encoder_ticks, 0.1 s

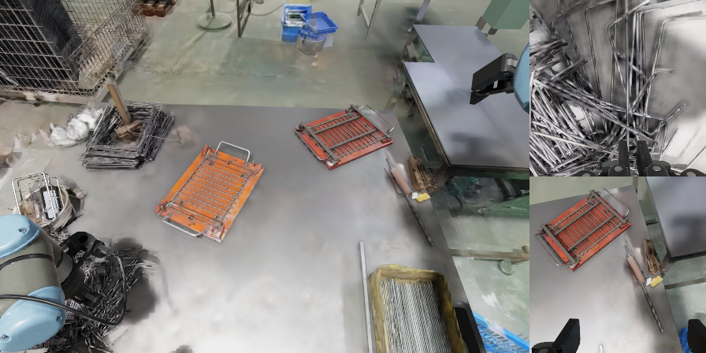R joints -88 -83 -86 -75 85 11, 544 -421 485, 47 -9 -88, -19 -98 0, 88. L joints -50 -72 -144 -57 96 58, 276 373 78, -9 3 -100, -31 -95 0, 11. Camera 159 -50 768, 60 4 -80, 6 -100 0
1043,1107,1075,1193,3019,2172,88,1481,1230,407,1402,3143,2706,11

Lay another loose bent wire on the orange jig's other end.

1043,1107,1075,1193,3019,2172,88,1482,1211,392,1436,3143,2707,11
